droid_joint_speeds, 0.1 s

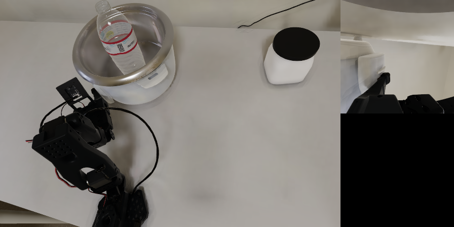R joints -34 13 65 -70 98, 222 152 63, 82 54 -18, -56 83 -9, 98. Camera -8 -183 473, 43 24 -87, 19 -97 -17

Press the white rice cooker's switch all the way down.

[0.00, 0.63, -0.19, -0.44, 0.00, 0.14]
